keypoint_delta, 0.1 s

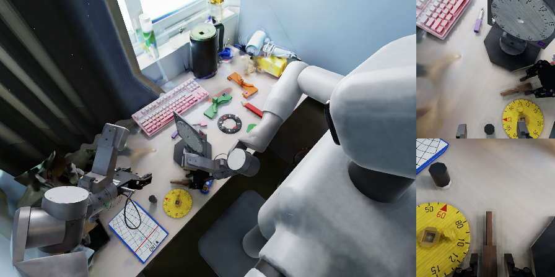R -71 771 282, -71 70 2, 2 -1 100, 29. L -194 556 223, 16 79 60, 96 0 -27, 57. Camera 798, 0 85 52, 100 0 0

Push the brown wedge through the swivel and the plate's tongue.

R497503499500500505500500496 L500500500504500499495500501
